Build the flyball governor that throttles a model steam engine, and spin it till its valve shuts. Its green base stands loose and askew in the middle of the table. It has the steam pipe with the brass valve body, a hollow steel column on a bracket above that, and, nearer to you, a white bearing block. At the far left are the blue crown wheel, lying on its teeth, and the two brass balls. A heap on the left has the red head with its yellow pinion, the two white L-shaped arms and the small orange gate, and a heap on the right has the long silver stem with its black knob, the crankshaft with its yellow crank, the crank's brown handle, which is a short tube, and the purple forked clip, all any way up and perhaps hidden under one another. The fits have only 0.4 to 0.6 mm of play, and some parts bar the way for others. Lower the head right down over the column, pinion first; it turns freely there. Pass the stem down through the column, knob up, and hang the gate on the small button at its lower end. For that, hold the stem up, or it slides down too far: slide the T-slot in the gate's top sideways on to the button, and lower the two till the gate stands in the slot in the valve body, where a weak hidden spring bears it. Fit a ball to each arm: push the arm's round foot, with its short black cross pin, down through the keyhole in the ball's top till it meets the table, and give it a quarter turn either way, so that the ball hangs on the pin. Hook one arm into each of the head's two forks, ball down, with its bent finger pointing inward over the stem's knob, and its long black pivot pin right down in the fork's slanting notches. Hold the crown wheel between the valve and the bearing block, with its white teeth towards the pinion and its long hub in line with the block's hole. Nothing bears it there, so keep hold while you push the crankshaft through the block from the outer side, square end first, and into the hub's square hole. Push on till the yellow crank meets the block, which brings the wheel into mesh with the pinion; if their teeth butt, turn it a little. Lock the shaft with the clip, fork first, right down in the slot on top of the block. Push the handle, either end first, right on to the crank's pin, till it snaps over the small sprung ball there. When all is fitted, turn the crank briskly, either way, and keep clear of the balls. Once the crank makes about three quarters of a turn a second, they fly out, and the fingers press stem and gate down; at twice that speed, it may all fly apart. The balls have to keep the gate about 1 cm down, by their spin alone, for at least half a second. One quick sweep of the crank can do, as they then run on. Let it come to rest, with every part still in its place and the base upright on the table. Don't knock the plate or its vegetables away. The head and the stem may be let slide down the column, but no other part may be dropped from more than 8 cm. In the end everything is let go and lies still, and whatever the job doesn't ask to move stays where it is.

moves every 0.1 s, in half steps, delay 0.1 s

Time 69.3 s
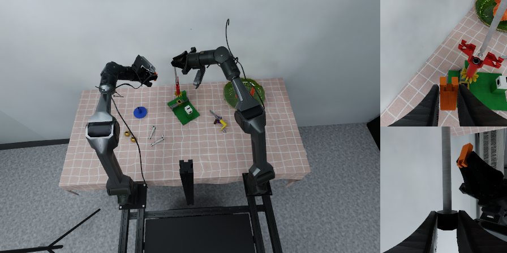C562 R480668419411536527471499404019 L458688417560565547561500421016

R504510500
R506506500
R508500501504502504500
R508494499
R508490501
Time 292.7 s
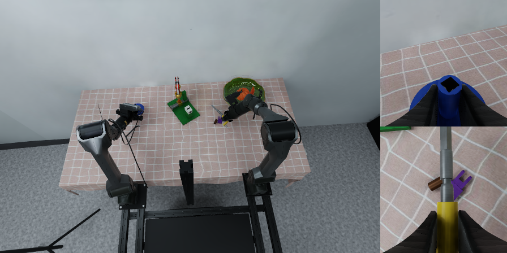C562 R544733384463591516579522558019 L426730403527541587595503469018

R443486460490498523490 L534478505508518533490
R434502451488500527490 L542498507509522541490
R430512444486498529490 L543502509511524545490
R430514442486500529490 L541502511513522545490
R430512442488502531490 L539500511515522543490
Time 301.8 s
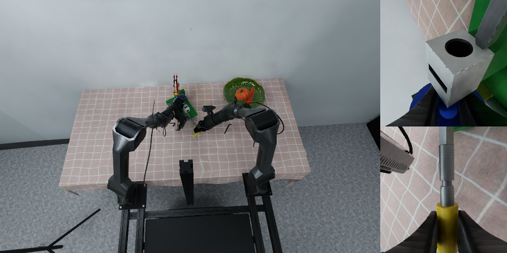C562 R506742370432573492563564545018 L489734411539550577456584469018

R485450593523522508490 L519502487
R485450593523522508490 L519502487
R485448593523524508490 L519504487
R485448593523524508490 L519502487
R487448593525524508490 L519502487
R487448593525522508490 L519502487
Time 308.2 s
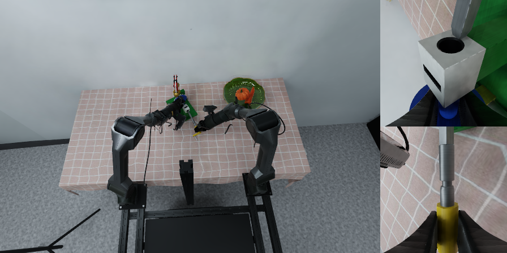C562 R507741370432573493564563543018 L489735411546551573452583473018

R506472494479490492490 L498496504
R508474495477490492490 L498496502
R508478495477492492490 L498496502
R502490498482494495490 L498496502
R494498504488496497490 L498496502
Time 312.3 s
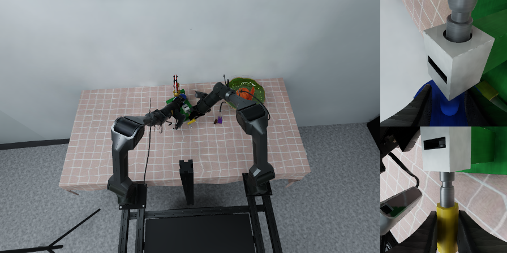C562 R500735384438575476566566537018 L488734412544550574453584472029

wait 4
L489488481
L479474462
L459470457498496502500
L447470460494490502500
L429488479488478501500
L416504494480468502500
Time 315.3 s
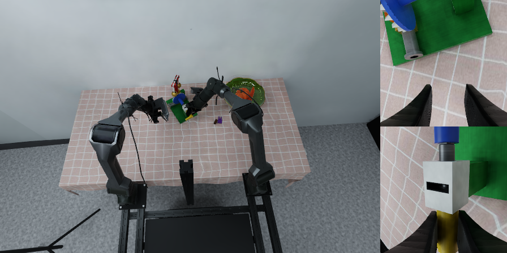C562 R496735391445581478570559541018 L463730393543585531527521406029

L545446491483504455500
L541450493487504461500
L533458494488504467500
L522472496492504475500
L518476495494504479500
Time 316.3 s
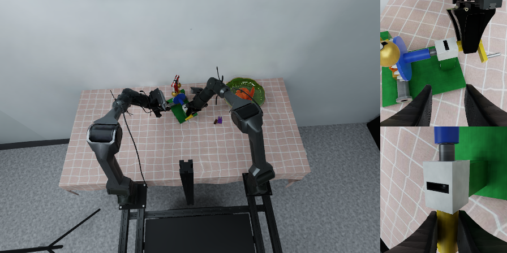C562 R496735391445581478570559541018 L472716393569568524530503405029

L510484499497504486500
L508488497497504490500
L506492496497504492500
L504496496496504496500
L504498498496504496500
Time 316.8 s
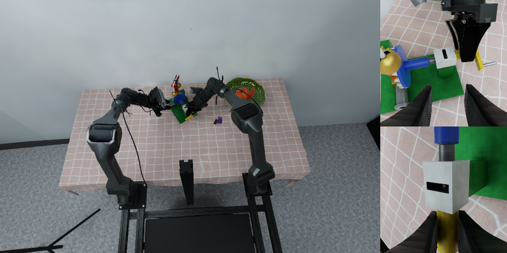C562 R496735391445581478570559541018 L473714393572565524530502405029

L504498498498504496500
L502500498496504496500
hold
hold
hold
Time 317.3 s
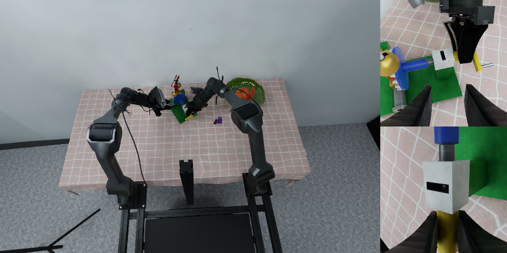C562 R496735391445581478570559540018 L473714393574564522529500404029

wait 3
R498500502
R498500504
R498500506
R498500506
R498500506
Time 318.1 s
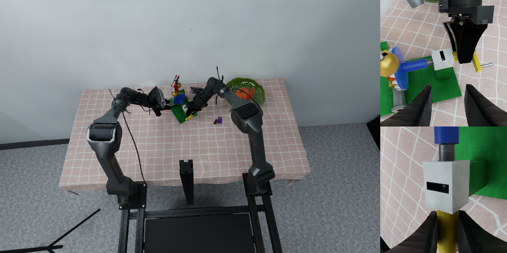C562 R496735391445580477570559540018 L473714393574564522529500404029

R498500506
R500500506
R500500506
R500500506
R500500506
R500500506
R500500506
R498500506
R498500506
R500500506
R500500506
R500500506504502500515
R500500506504502500515
R500500506504502500513
R505504492
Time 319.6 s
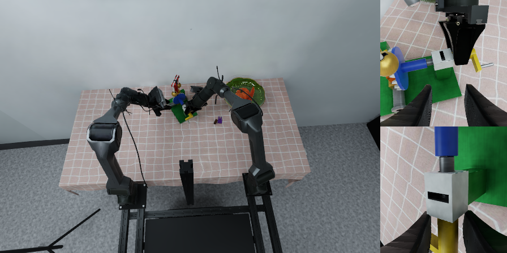C562 R495735393443580480570559539032 L473714393574564522528500404029

R507502492
R507502492
R505502492
R505502492
R505502492
R505502492
R504502494
R504502494
R502500494
R502500496
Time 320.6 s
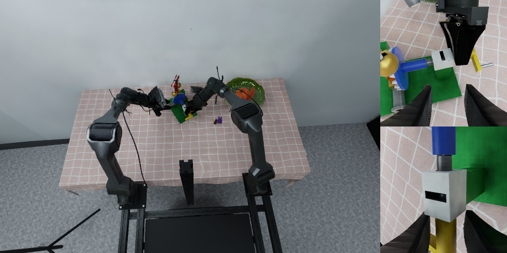C562 R496735393444580480570559540032 L473714393574564522529500404029

hold
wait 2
R520482504506494496528
R539464509513488493528
R549464510523478490515
R555470512527472488500
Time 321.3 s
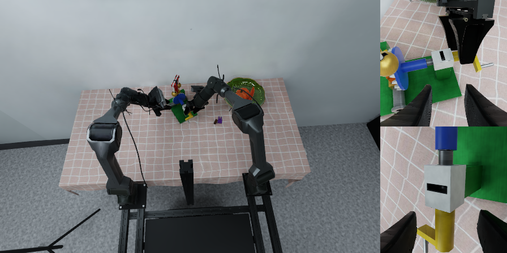C562 R500732393448583482569554548059 L473714393574564522529500404029

R555478514531470486500
R555482512531470484500
R558488508529468482500
R562492509528468480500
R566498509526468478500
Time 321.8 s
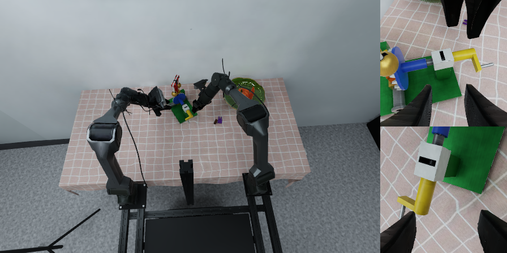C562 R510728395460591490559534573059 L473714393574564522529500404029

R568502507524468476500
R570510503522468476500
R570514501520466475500
R572520500518466473500
R574524500516466473500
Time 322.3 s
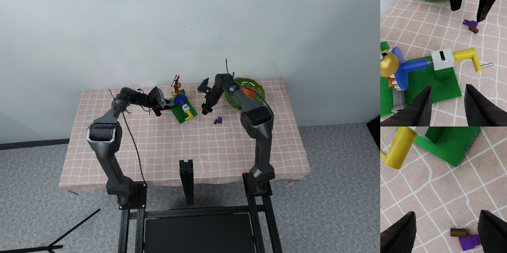C562 R523729394477597495543514589059 L473714393574564522529500404029

R575528496512466473500
R575528496510464473500
R552518498508476481500
R544520499505480484500
R540524499505482486500
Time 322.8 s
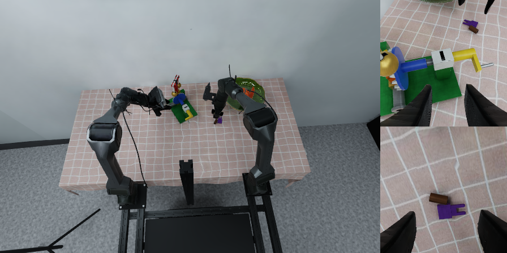C562 R535734392494600498523504597059 L473714393574564522528500404029

R540526499505482486500
R532522502503486490500
R520520504502494494500
R512520505
R510522505
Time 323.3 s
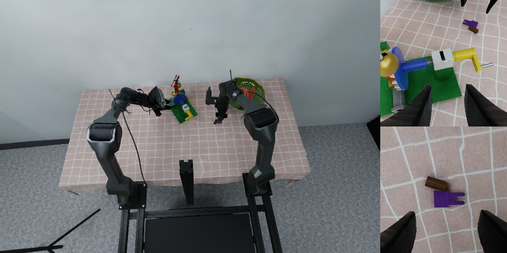C562 R539737391499600499513501599059 L473714393574564522528500404029

R508524505
R508526505500500498500
R508528505
R508528503
R506524502
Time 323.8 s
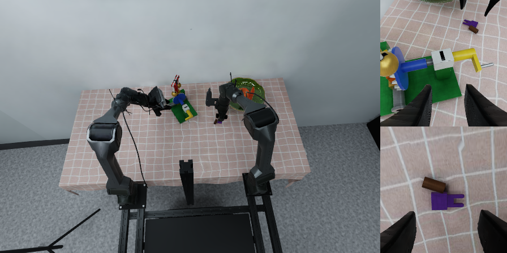C562 R540740391499600500513500599059 L473714393574564522528500404029

R506518502
R506514502
R506512500
R506512500
R506512502
R506510502
R504508502
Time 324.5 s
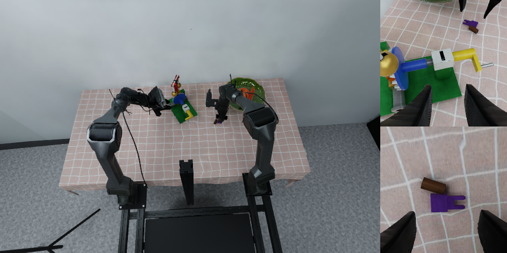C562 R540742391500600500513500599059 L473714393574564522529500404029

hold
hold
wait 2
R500514500
R500528500
R502534500500502500500
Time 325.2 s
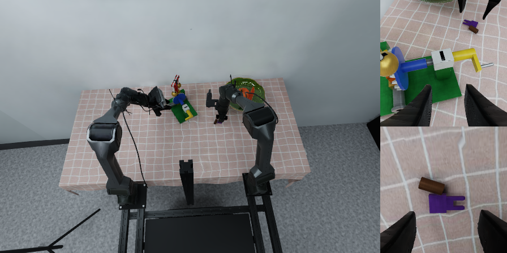C562 R541744392500600500513500599059 L473714393574564522528500404029

R502532500
R502520500
R500516500
R500514500
R498518498
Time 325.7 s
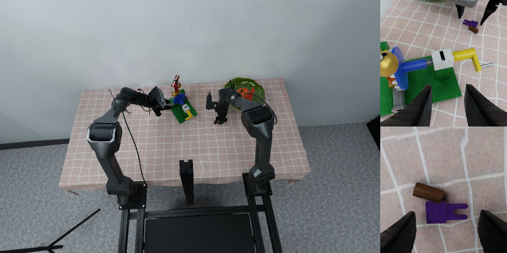C562 R541749392500600500513500599059 L473714393574564522528500404029

R498520498
R498520498
R498514498
R498508498
R498504498
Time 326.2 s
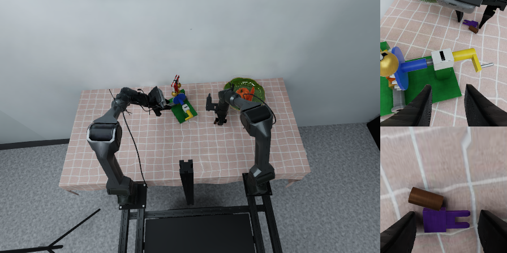C562 R541752392500600500513500599059 L473714393574564522528500404029

hold
hold
hold
R498500498500500500460
R498500498500500500460
R498500498500500500460
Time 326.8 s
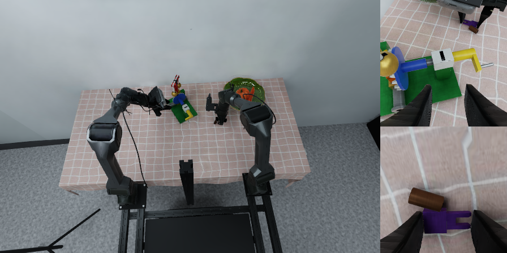C562 R541752392500600500514500599043 L473714393574564522528500404029

R498500500500500500460
R500500500500500500460
R500500500500500500460
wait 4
R501494490
R500490478
R502470476
R499450482
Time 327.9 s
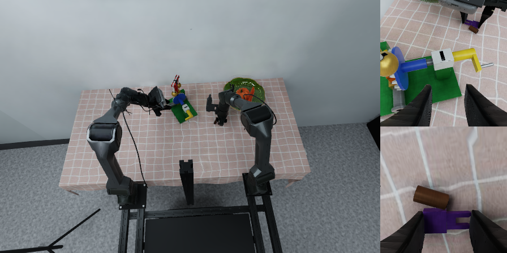C562 R541752389500600499514501599043 L473714393574564522528500404029

R499434488
R501428488
R500446494
R498466498
R498480500
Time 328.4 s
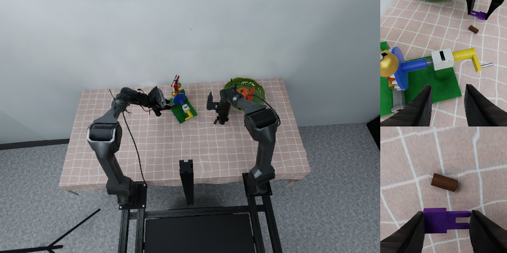C562 R541743388500600500514500599043 L473714393574564522528500404029

R498484502
R498484502
R498484502
R498486502
R500490502
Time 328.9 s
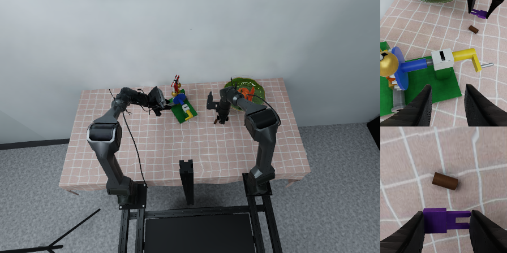C562 R541742388500600500514500599043 L473714393574564522528500404029

R500496502
hold
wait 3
R527500514
R552498526
R564498531
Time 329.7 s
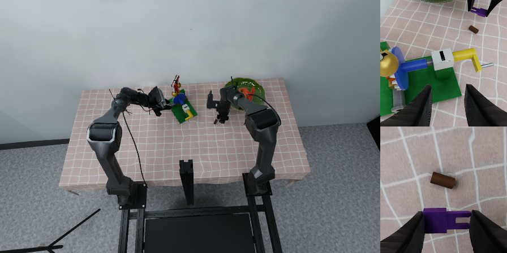C562 R543740390500600501514499599043 L473714393574564522528500404029

R547502520498540500490
R523506508496580502490
R508510501496610504490
R506510498496622504490
R506510498496624504490
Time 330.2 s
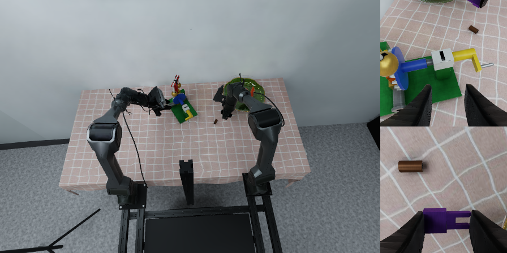C562 R549739392499600501559499580043 L473714393574564522528500404029

R504510498496624504490
R504530498496584502490
R504544498496544500490
R502552498498514498490
R502542498
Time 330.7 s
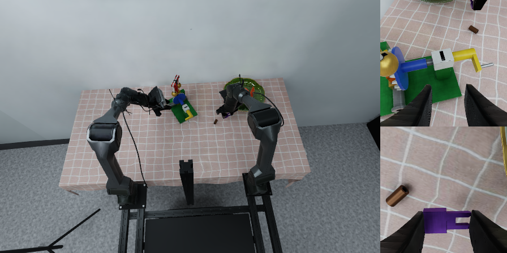C562 R549742392499600500592501539043 L473714393574564522529500404029

R502536500
R502534500
R500536500
R500536500
R500528500
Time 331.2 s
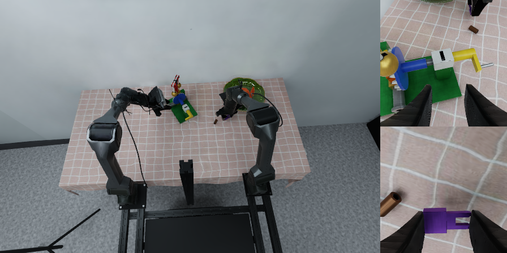C562 R550747392500600500593500537043 L473714393574564522528500404029

R502528498
R502528498
R502530498
R500526498
R500520498
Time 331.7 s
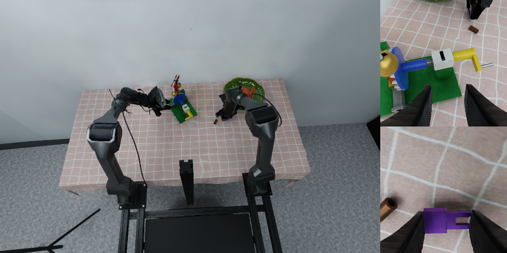C562 R550750393500600500593500537043 L473714393574564522528500404029

R502516496
R502516496
R502516496
R500512498
R500506498
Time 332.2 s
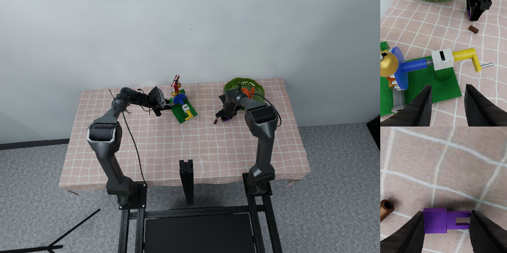C562 R550751392500600500593500537043 L473714393574564522528500404029

hold
hold
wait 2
R500500500500500500518
R500500500500500500518
R500500500500500500516
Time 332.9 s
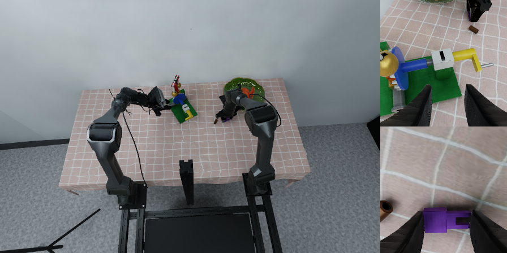C562 R550752392500600500593500537051 L473714393574564522528500404029

hold
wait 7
R500462500500496500500
R498422498500494498500
R494416498500478496500
R492426493501464492500
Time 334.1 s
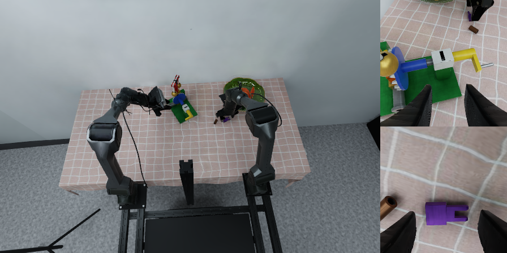C562 R549745392501600500592499539059 L473714393574564522528500404029

R491456491499452490500
R493472489499450488500
R493480491499450488500
R492480493499450488500
R492482495499450488500
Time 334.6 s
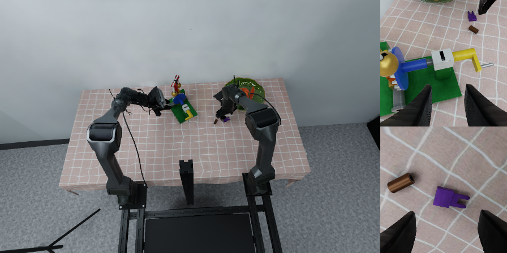C562 R548741391508600500574494567059 L473714393574564522528500404029

R490480495499450488500
R490480497499450488500
R492480497499450488500
R492480497499450488500
R492480497499450488500
